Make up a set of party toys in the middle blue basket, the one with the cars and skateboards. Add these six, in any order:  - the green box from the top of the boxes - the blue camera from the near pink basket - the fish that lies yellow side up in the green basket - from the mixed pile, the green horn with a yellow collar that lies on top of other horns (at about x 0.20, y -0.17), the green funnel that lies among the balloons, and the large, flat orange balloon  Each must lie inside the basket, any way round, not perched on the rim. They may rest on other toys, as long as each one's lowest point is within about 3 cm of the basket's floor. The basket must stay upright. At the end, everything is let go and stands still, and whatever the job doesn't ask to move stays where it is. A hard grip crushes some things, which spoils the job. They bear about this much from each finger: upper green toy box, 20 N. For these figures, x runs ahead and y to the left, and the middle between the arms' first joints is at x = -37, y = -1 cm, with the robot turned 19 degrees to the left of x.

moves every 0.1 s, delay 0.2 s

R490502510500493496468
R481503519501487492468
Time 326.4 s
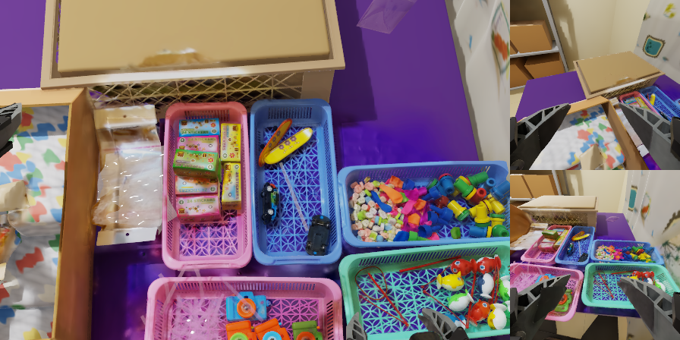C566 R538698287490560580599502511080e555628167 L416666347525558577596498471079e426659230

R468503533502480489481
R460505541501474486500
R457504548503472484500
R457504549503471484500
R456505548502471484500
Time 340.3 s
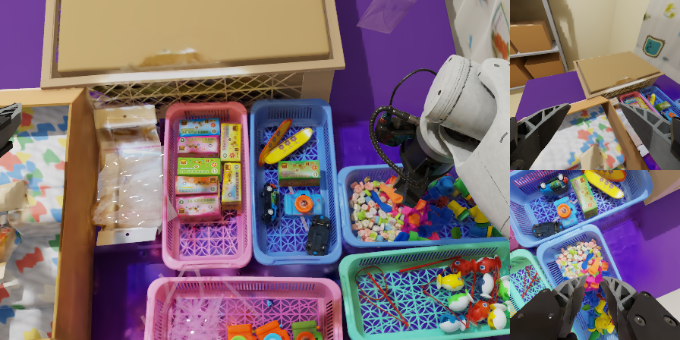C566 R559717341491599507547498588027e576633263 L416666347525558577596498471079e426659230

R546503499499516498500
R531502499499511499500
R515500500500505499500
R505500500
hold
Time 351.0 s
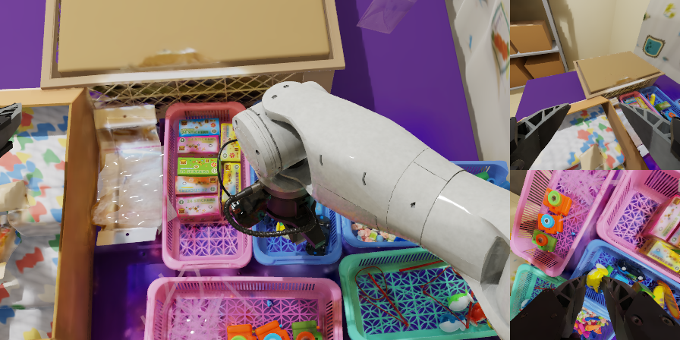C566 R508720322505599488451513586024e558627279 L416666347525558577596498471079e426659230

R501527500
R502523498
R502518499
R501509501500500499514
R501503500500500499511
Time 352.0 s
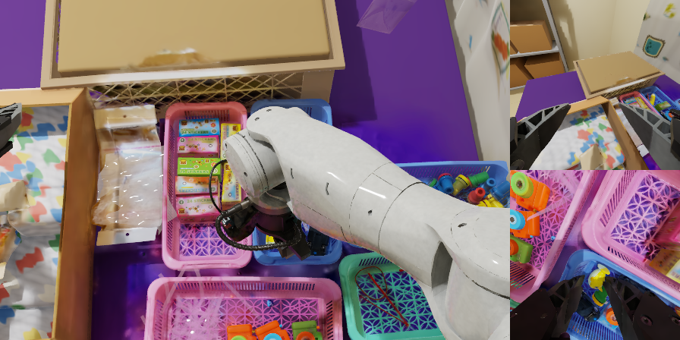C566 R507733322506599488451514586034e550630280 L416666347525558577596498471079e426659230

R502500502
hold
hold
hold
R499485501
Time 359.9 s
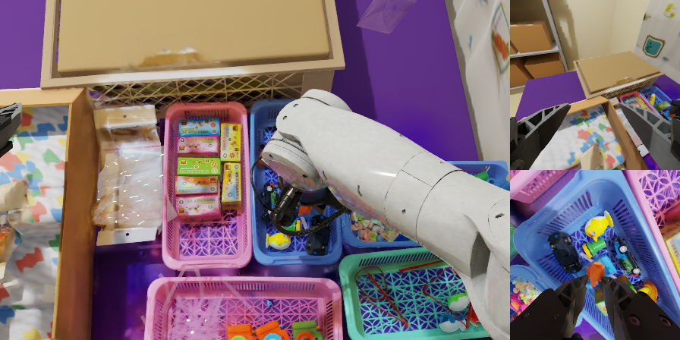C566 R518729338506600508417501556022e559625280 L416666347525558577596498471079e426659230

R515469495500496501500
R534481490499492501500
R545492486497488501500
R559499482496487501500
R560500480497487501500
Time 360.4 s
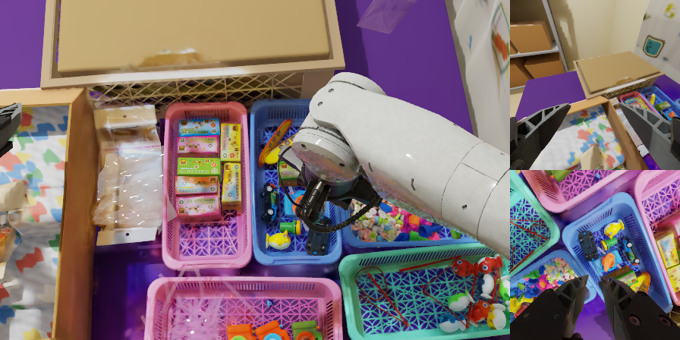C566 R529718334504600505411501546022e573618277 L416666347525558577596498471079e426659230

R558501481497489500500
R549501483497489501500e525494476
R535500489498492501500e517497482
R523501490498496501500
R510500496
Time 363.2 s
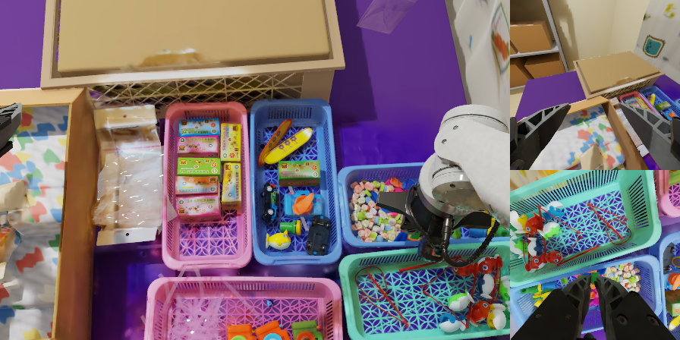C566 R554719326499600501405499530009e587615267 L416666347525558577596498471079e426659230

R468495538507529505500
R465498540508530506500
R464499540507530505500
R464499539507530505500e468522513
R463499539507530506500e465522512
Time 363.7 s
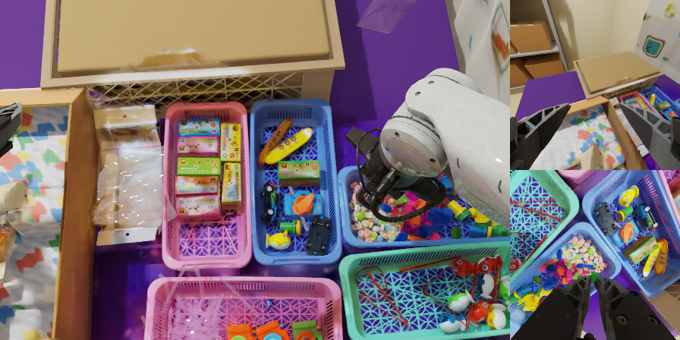C566 R538716343494599515431486571009e579619272 L416666347525558577596498471079e426659230

R464501536507530507500
R472502530506525505500
R479505522504520504500
R488516514502512502500
R493525509501504501500
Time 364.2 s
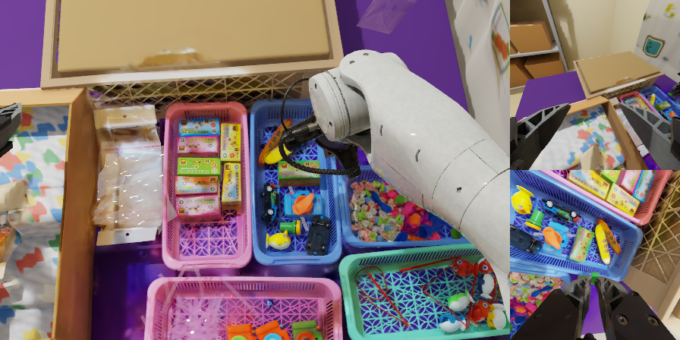C566 R521718361496596529475471592009e561628277 L416666347525558577596498471079e426659230

R499529503
R502528500
R503523499
R504518499
R503509501500501499510
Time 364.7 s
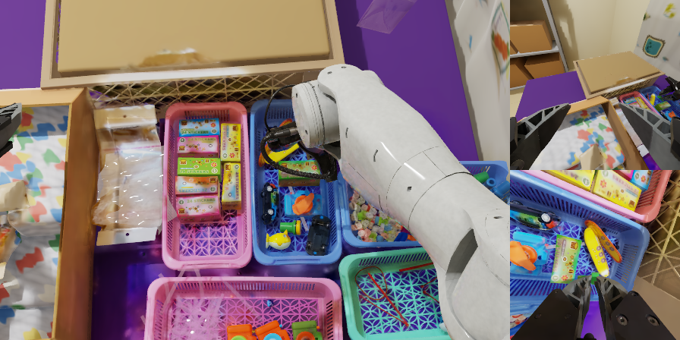C566 R520729362495595530477470593009e551631279 L416666347525558577596498471079e426659230

R503504501500500499510
R502500501500500499507
R503499501
R503499501
R503499502
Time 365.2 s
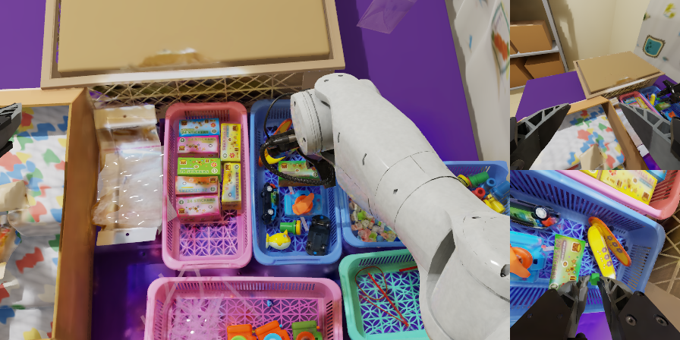C566 R520732361496596529477471593018e548632279 L416666347525558577596498471079e426659230

R502499502
hold
hold
hold
hold
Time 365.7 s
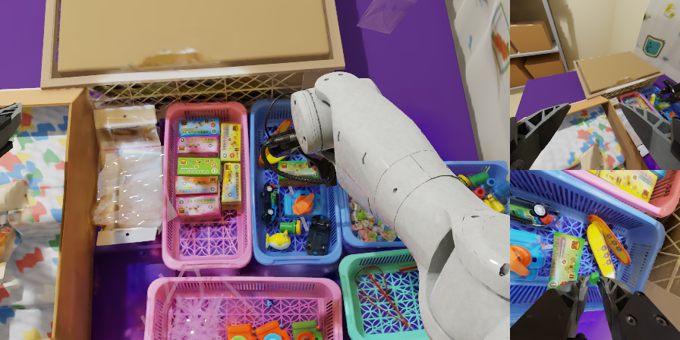C566 R520731361497596529477471593018e553631278 L416666347525558577596498471079e426659230

R501485497
R501471494
R505455490501499501532
R508447484501499501532
R518451477501500501519
R523460470
R521474475
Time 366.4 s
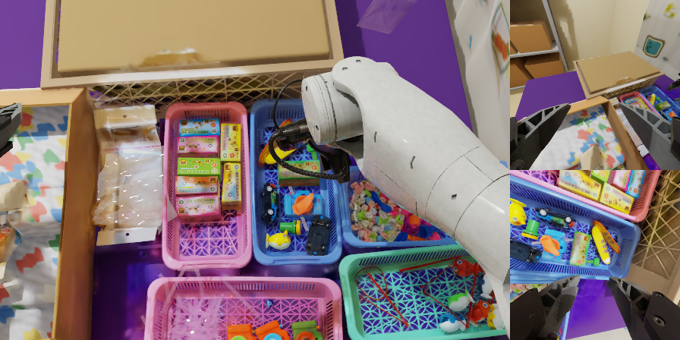C566 R526710353497596529477471593049e569626274 L416666347525558577596498471079e426659230

R513484482
R505493490
R502498496
hold
hold
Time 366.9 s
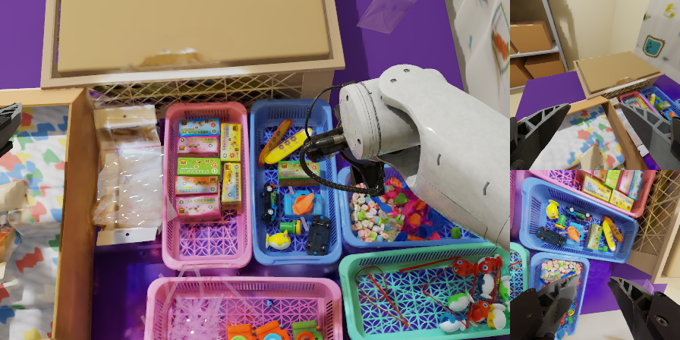C566 R531704347497595529477471593050e580623268 L416666347525558577596498471079e426659230

hold
hold
hold
hold
hold
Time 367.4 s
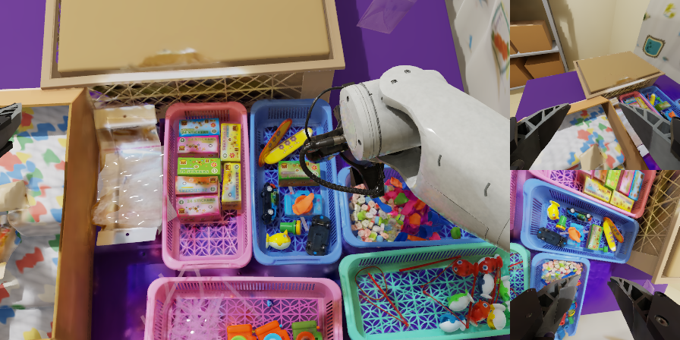C566 R531704347496596529477471593050e580623268 L416666347525558577596498471079e426659230

hold
hold
hold
hold
hold
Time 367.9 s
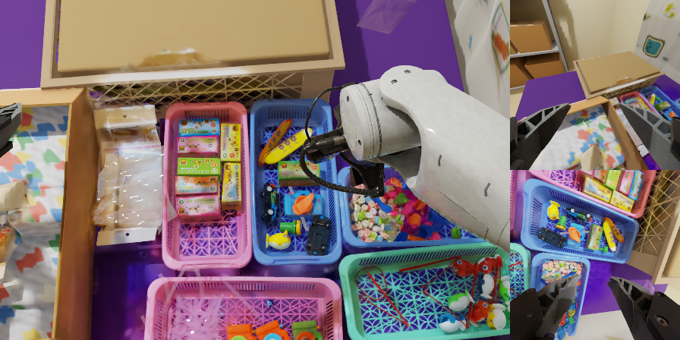C566 R531704347496596529477471593050e580623268 L416666347525558577596498471079e426659230

hold
hold
hold
hold
hold
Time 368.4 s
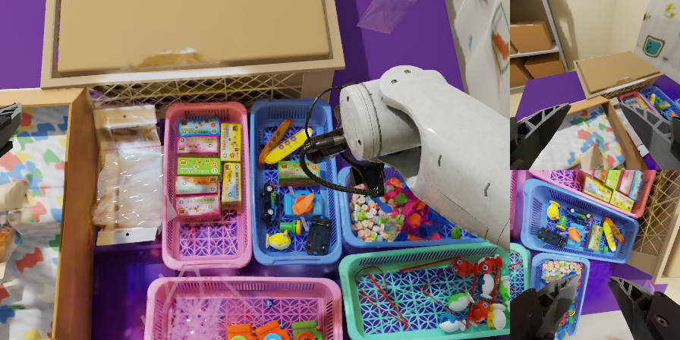C566 R531704347496596529477471593050e580623268 L416666347525558577596498471079e426659230

done
